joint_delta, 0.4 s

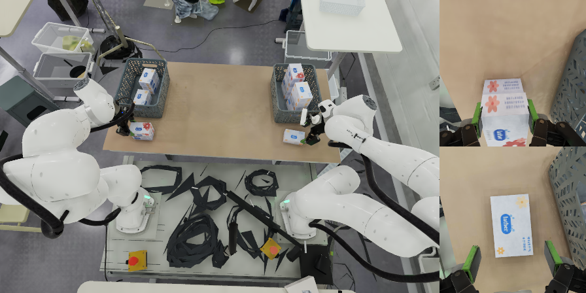R joints 33 -49 -58 -168 -22 133 -74, 320 -409 64, 8 41 -91, 98 -19 0, 82. L joints 14 -29 -4 -164 -20 130 -63, 323 427 56, 0 -24 -97, 100 -4 1, 55. Camera -221 -24 1069, 42 2 -91, 4 -100 0

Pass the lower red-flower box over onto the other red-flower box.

R500501498502499498501501 L497498500497496499504460
